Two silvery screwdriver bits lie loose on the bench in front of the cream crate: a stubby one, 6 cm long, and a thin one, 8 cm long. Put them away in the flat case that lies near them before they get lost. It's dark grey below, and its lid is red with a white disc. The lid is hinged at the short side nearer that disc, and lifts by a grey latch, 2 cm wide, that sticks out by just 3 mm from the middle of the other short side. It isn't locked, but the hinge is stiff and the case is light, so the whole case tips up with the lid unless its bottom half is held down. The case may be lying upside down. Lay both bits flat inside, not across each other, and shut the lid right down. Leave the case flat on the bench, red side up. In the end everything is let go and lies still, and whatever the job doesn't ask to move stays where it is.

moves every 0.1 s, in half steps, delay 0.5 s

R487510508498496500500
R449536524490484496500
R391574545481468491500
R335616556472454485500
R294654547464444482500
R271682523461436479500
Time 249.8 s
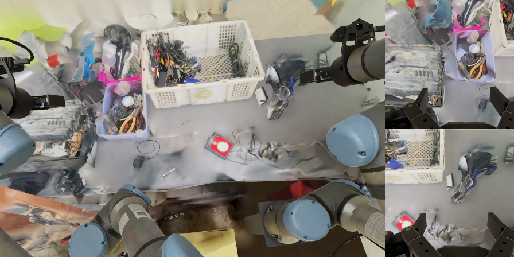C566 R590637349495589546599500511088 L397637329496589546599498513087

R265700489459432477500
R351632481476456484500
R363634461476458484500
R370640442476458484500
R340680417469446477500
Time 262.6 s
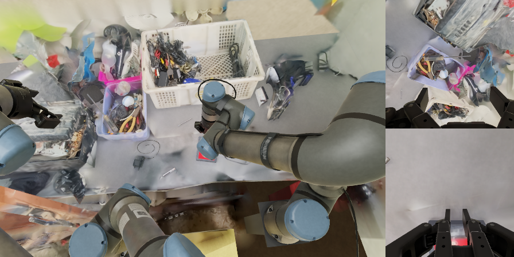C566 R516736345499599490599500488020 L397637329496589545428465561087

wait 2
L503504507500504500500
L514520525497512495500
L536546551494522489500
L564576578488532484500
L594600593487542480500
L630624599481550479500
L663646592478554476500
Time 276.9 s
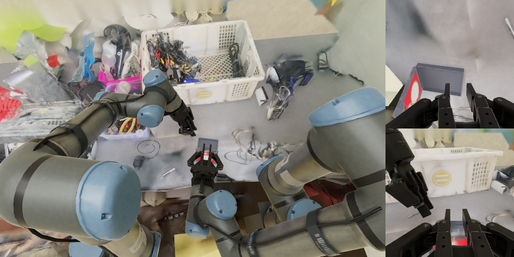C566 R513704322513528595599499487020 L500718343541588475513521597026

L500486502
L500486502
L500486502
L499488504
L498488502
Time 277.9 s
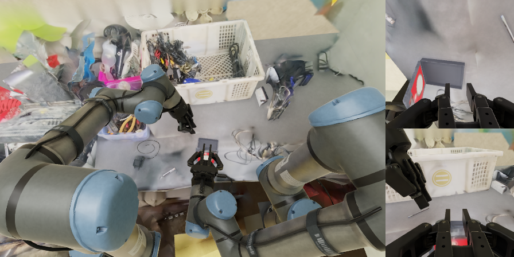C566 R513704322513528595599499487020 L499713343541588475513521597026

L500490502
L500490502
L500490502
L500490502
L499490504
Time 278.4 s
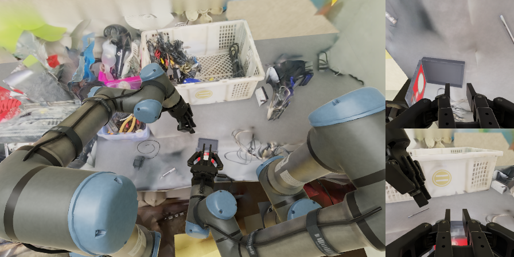C566 R513704322513528595599499487020 L499712343541588475513521597026

L500490502
L500492502
L500494502
L500496502
L500496502
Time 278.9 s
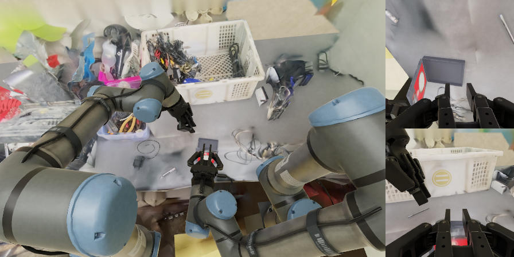C566 R513704322513528595599499487020 L499710343541588475513521597026

hold
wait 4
L497502495500498502500
L491506478498492510500
L481514456497484518500
L473522433497476528500
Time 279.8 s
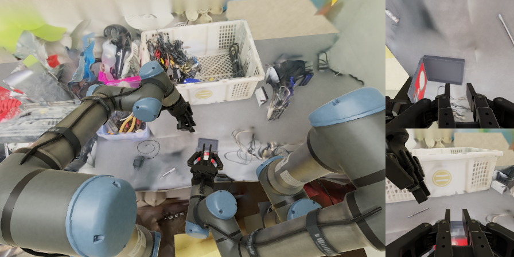C566 R513704322513528595599499487020 L499709343541588476513521597026

L463528417501470533500
L455530407504464537500
L447532404506458537500
L440532407510456538500
L439532413513456535500
L442528421515458529500
L450524435514462523500
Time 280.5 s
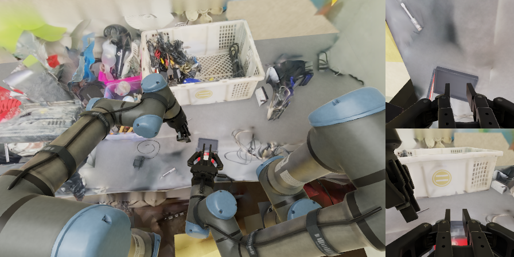C566 R513704322513528595599499487020 L492714329526595482490521597026

L460518449511470518500
L475512469506482511500
L488506484503492505500
L499504496
hold
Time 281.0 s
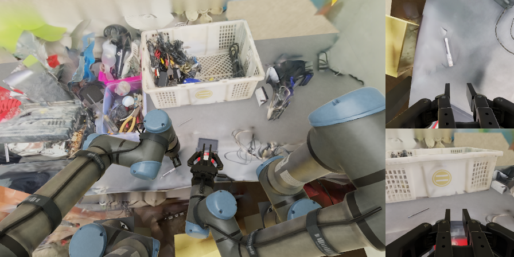C566 R513704322513528595599499487020 L479720310505600497454505589026

hold
hold
hold
L496520497
L489560490500496500500
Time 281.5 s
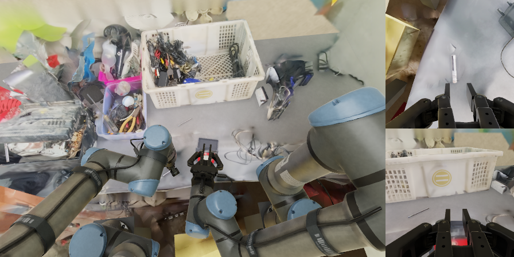C566 R513704322513528595599499487020 L476721307500600500447500585026

L483592483500492500500
L481584479500490500500
L490544488
L497512495
hold
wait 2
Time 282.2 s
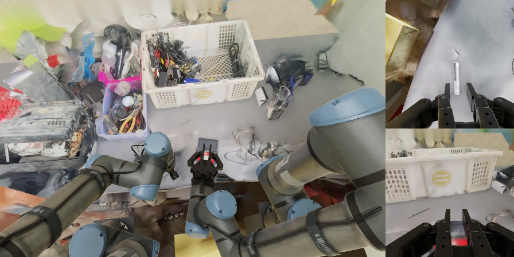C566 R513704322513528595599499487020 L473734304500600500444500583026

L500502502500500500492
L500504502500500500492
L500504502500500500493
hold
L498504500
L498504500
L500504500
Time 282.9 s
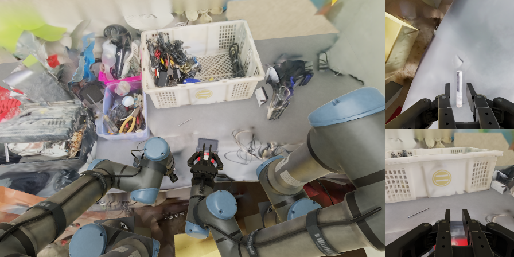C566 R513704322513528595599499487020 L473736304500600500443500582018

hold
hold
hold
hold
L500502500
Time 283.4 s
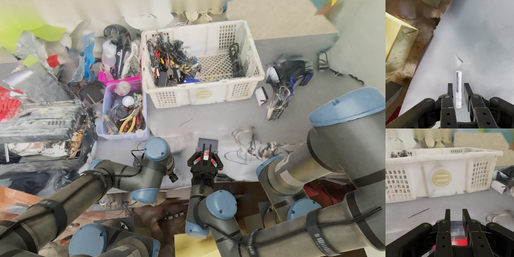C566 R513704322513528595599499487020 L473737304500600500443500582018

hold
hold
hold
hold
hold
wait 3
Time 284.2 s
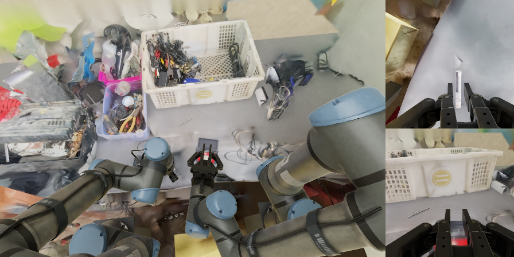C566 R513704322513528595599499487020 L473737304500600500443500582018

hold
hold
L498500498
L498500498498500500481
L500500498498500500481
L500500498500500500481
L500500500500500500491
L500500500500500500491
L500496498500500500491
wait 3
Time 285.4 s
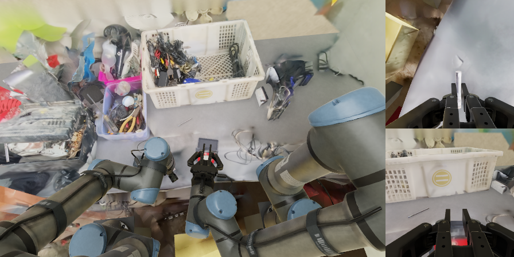C566 R513704322513528595599499487020 L473737304500600500443500582008

hold
L503478507500502500491
L506458511498504502491
L511458522498508502491
L514478525498510502491
L516492527498512502491
L516492527496512501491
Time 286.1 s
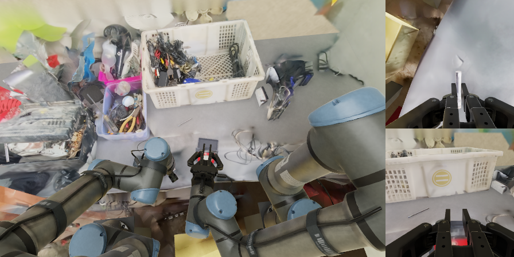C566 R513704322513528595599499487020 L473736303500600500443500582008

L514490527496512501491
L514492527496512501491
L516494527497512504491
L516496527497512504491
L518498527498510502491
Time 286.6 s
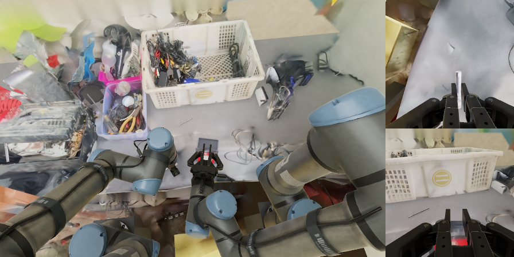C566 R513704322513528595599499487020 L476729309499600498450501586008

L516498527496510501491
L515498529496510501491
L515498529496512501491
L515498529496512501491
L513498520496510501491
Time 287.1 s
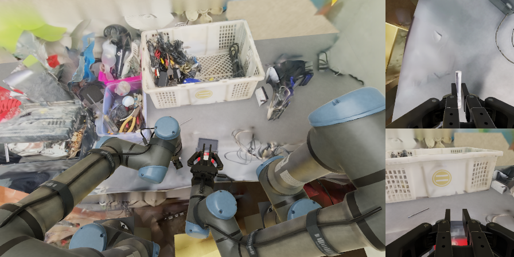C566 R513704322513528595599499487020 L480728315497600496458502591008

L513498520496510501491
L513500522498510502491
L515498529496512501491
L515498529496512501491
L516498527496510501491
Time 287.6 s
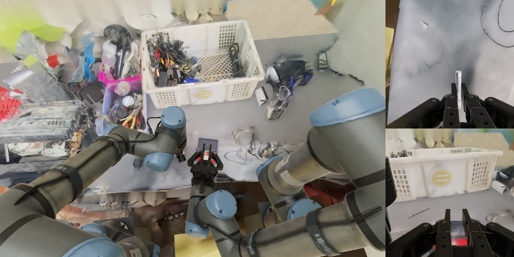C566 R513704322513528595599499487020 L483727322496600493465505594008

L516500525498510502491
L513498522498510502491
L511498520496510501491
L508500515496506501491
L508500513498504502491
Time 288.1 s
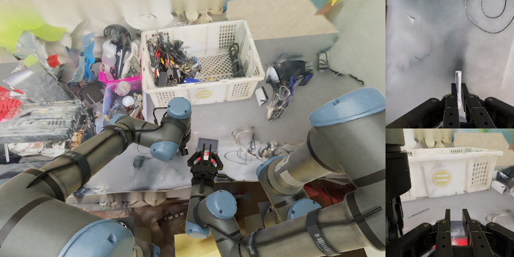C566 R513704322513528595599499487020 L486726327494599491473507596008

L508500513498506500491
L508500513498506500491
L508502513498506500491
L506500511498504502491
L506500511
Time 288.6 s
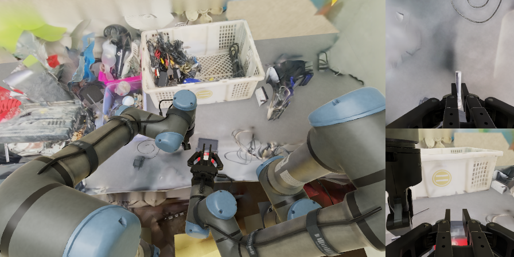C566 R513704322513528595599499487020 L489726332493599489478509597008

L505500509498504502491
L505502509
L503500507498504500491
L503502507
L503502507498504500491
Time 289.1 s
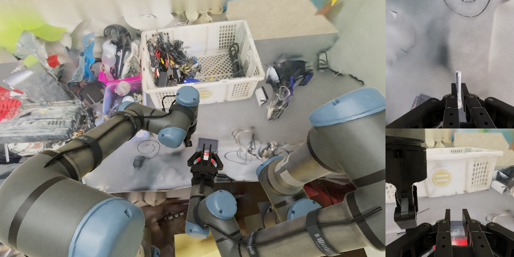C566 R513704322513528595599499487020 L491725334492599489482510598008

L503502507
L503500505
L501500504
L501502504500502500491
L501502504
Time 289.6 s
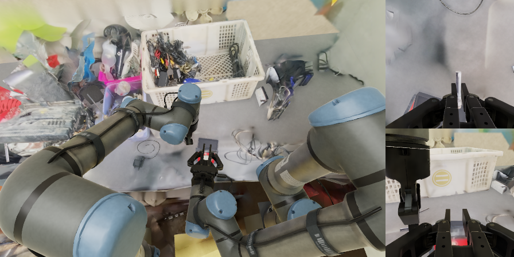C566 R513704322513528595599499487020 L492725336492599488485511598008

L503502505498504502491
L503500507
L503502505
L501502504
L501502504500502500491
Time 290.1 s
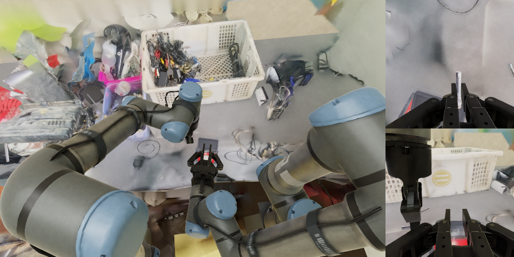C566 R513704322513528595599499487020 L492725337492599488486511598008

L501500504
hold
hold
hold
hold
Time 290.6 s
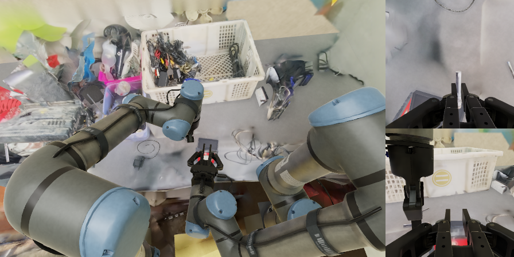C566 R513704322513528595599499487020 L493725338491599487487512598008

L506502499496506499491
L523504496490522500491
L547506487482542499491
L566508479476560500491
L576510472472570497491
L577510466470572497491
L571510465470566495491
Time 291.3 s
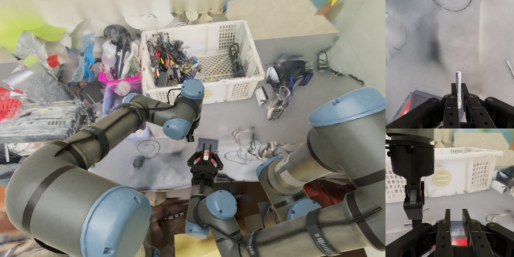C566 R513704322513528595599499487020 L494725338490598485492514599008

L558506467474554498491
L543506475480536497491
L518502489492516499491
L505502497
hold
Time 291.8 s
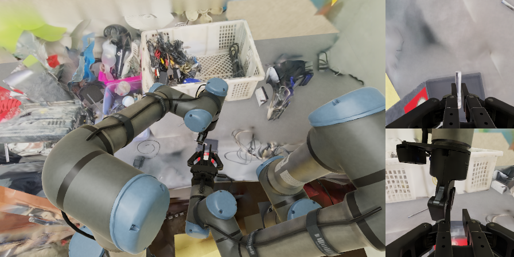C566 R513704322513528595599498487020 L509727333481594473541533585008

hold
hold
L498510498
L496520497
L497526495
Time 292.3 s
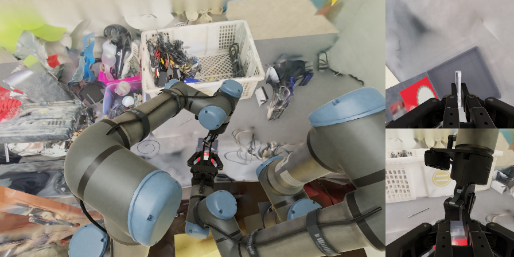C566 R513704322513528595599499487020 L515728329477592468554539575008

L497528495
L496524497
L496520497
L496514497
L496510497
L498506500
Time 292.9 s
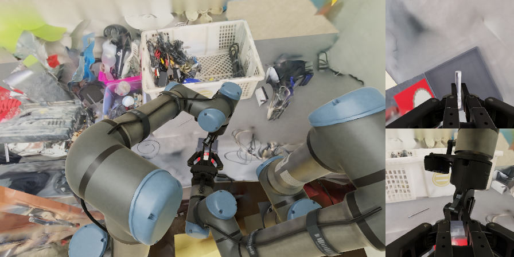C566 R513704322513528595599499487020 L514731329478592469554539575008

L498506500
L498504500498500502514
L498504500498500500508
L498502500498500500508
hold
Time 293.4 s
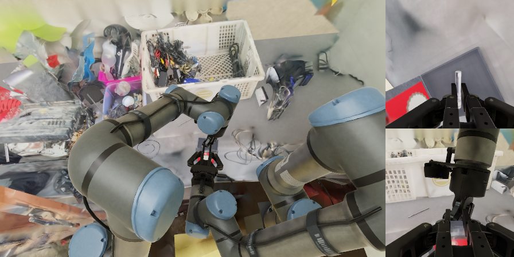C566 R513704322513528595599499487020 L514734328478592469554538575008

hold
hold
hold
hold
hold
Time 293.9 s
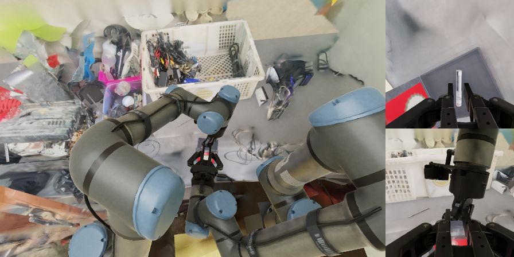C566 R513704322513528595599499487020 L514734328478592468554539575016

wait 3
L503484505
L505470507
L509452510
L508450512
L513438518502500500509
L516430523500500500509
L513450516500500500509
L507478505
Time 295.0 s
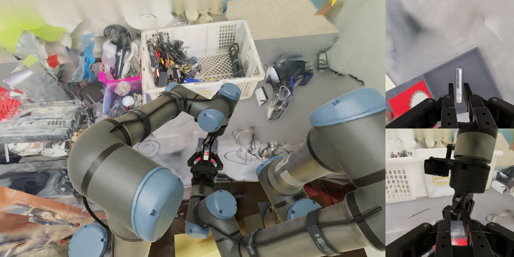C566 R513704322513528595599499487020 L514730329478592468554539575016

hold
hold
hold
hold
L500502502502498500500
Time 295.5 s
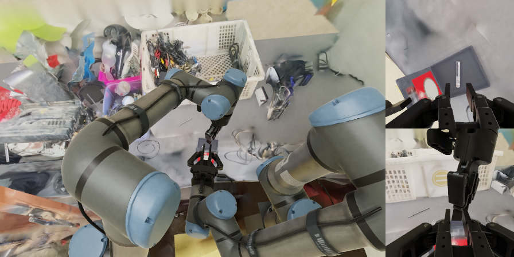C566 R513704322513528595599499487020 L517718333478592468553539575025

L494504511506488501500
L486508526512474502500
L475510540518460503500
L469512550524448502500
L462510557526438502500
L455510562528430501500
L451508565528428501500
L447506562529426499500
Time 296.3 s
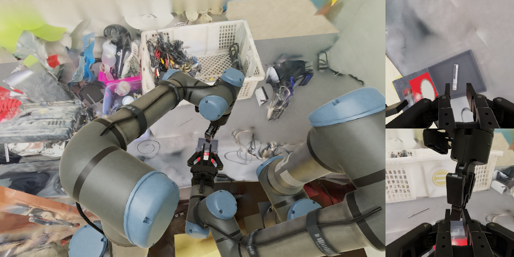C566 R513704322513528595599499487020 L515720337481594471543535583025

L447502560525428496500
L446500554523430496500
L451500549519438495500
L457498539517448497500
L467498529513460496500
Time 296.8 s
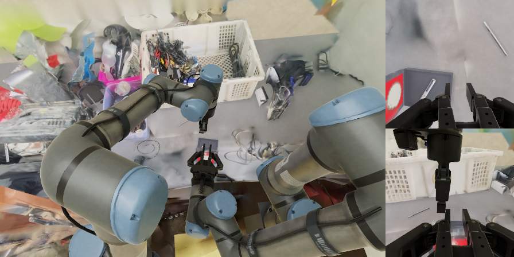C566 R513704322513528595599499487020 L505722350492599485493514599025

L479498517509474497500
L488500508504488499500
L495500503
hold
hold
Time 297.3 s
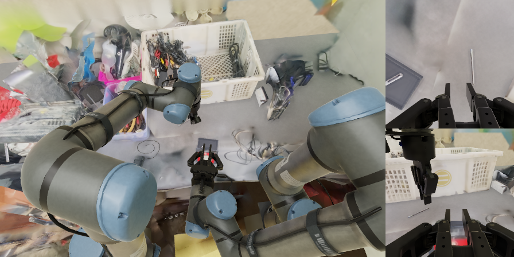C566 R513704322513528595599499487020 L495721360499600498450501587025

hold
L483530505
L456586511
L444610509498502500500
L461576504
L488524500
hold
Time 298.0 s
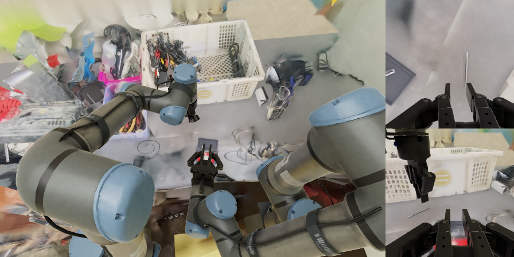C566 R513704322513528595599499487020 L494722361500600500446500584025

hold
hold
hold
hold
hold
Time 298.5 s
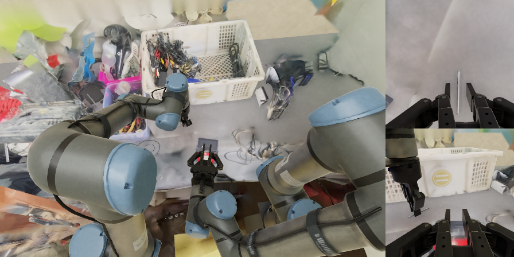C566 R513704322513528595599499487020 L486736362500600499446500584025

L500502500500500500489
L500504500500500500489
L500504500502500500489
L500504500
L500504498
L500504498
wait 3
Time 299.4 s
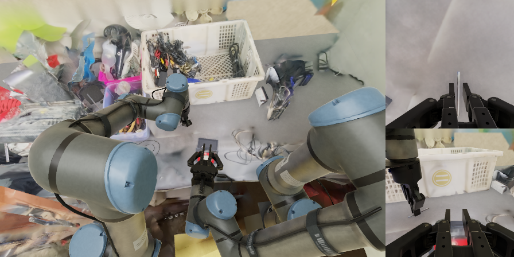C566 R513704322513528595599499487020 L486736363500600500446500584014

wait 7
L500502500
hold
hold
hold
hold
hold
hold
L500502500
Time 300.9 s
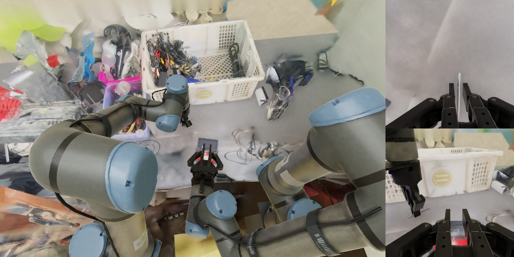C566 R513704322513528595599499487020 L486737362500600500446500584014

hold
hold
hold
hold
hold
L500500500
hold
hold
hold
hold
hold
hold
hold
hold
hold
hold
hold
L500498500
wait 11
L500496500
hold
hold
hold
hold
hold
hold
L500498502500500500485
L500500500500500500485
L500500500500500500486
hold
hold
hold
hold
hold
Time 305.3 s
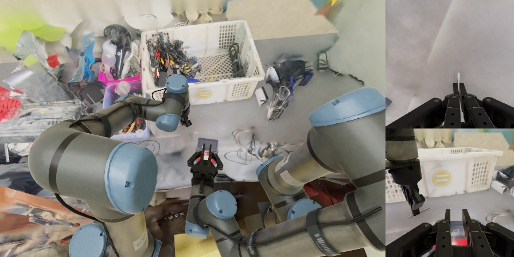C566 R513704322513528595599499487020 L486737362500600500446500584003

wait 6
L500500500500500500514
L500500500500500500505
L500500500500500500505
hold
hold
hold
hold
hold
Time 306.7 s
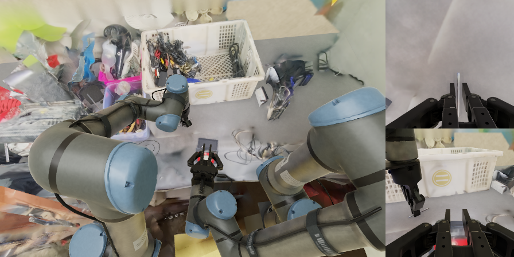C566 R513704322513528595599499487020 L486737362500600500446500584010

hold
hold
hold
hold
L500502500
hold
hold
hold
hold
hold
hold
L500502500
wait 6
L500500500500500500491
L500500500500500500491
L500500500500500500492
L500500500500500500495
hold
hold
hold
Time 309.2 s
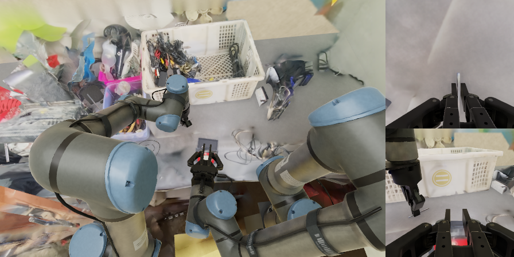C566 R513704322513528595599499487020 L486737362500600500446500584004

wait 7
L502482498498502500496
L507464495498504500496
L519452485496512501496
L528456476495520503496
L531470475495524505496
L526480478495520503496
L524488480495516503496
L521490481496514501496
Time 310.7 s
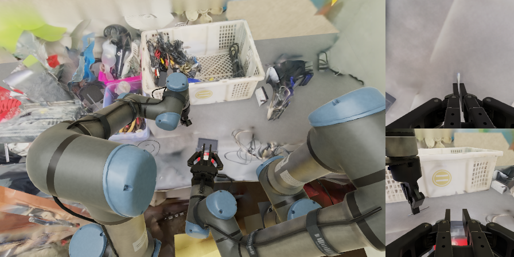C566 R513704322513528595599499487020 L487733361500600499448501586004

L514492488498512502496
L512492490498510502496
L514492490498510502496
L516492487498510502496
L514492488498510502496
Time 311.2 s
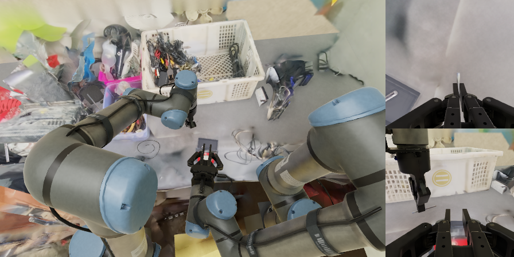C566 R513704322513528595599499487020 L494729356496600495462504592004

L512492490498508502496
L512492492498508500496
L510494491498508500496
L510494491498508500496
L507494495
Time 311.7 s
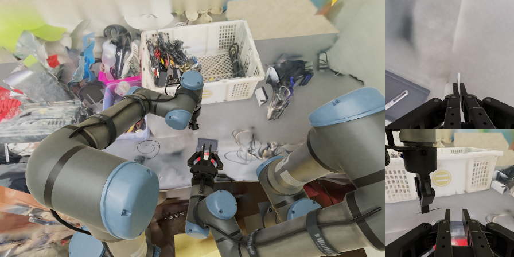C566 R513704322513528595599499487020 L496728353495600493469505595004

L505496497
L505496497500504500496
L507494495
L507494495498506502496
L505494497
